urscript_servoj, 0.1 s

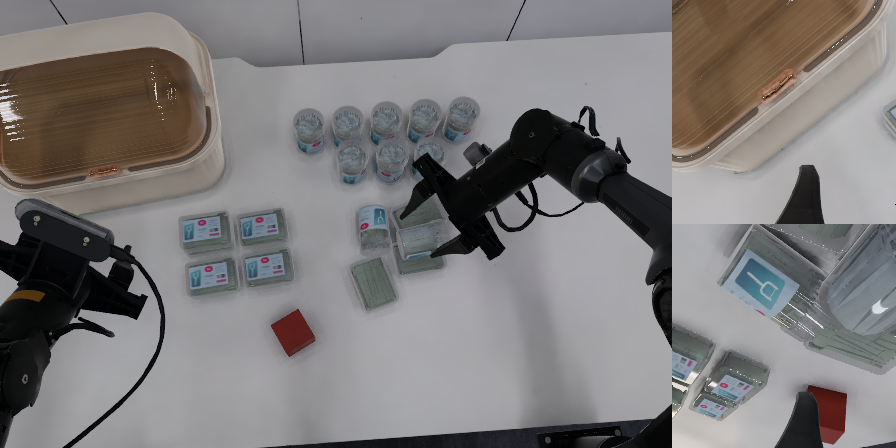R joints 12 111 -73 34 63 47, 326 -122 127, -14 52 -84, -81 -55 -21, 64. L joints -3 59 -37 -1 25 32, 300 293 259, 73 -3 -68, -39 -84 -37, 65. Camera 85 28 845, 34 -3 -94, -9 -100 0
servoj([0.2069, 1.9396, -1.2821, 0.5957, 1.0926, 0.8126]) # right
rq_move(91) # right
servoj([-0.0515, 1.0230, -0.6497, -0.0133, 0.4378, 0.5503]) # left
rq_move(88) # left

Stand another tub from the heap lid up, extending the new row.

servoj([0.1509, 1.9252, -1.2703, 0.6132, 1.1012, 0.9902]) # right
rq_move(86) # left
